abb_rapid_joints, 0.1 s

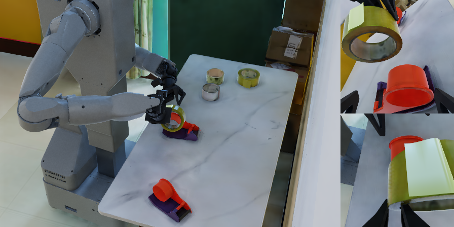R joints -33 -72 49 117 -20 -17 69, 415 -213 136, -13 57 -81, 97 24 1, 15. L joints -14 17 -26 -124 -33 2 43, 392 -75 102, 44 -85 -29, -76 -19 -62, 88. Torso joints -372. Base. Head 0 54. Camera 1114 -1631 1408, -33 71 -62, 91 42 0
T_ROB_R: MoveAbsJ [-33.1,-72.3,48.8,117.4,-19.9,-17.3,68.7], vmax, fine, tool0;
T_ROB_R: g_MoveTo 14.5;
T_ROB_L: MoveAbsJ [-13.8,17.3,-25.8,-123.8,-33.2,1.5,42.6], vmax, fine, tool0;
T_ROB_L: g_MoveTo 88.2;
Set_torso [-371.5];
Set_base [0.0,0.0,0.0];
Set_head [0.0,54.4];

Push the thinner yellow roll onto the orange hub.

T_ROB_R: MoveAbsJ [-31.8,-71.7,49.9,117.0,-19.0,-17.1,67.7], vmax, fine, tool0;
T_ROB_R: g_MoveTo 0.0;
T_ROB_L: MoveAbsJ [-13.8,16.4,-27.2,-121.9,-34.5,0.9,41.3], vmax, fine, tool0;
T_ROB_L: g_MoveTo 89.8;
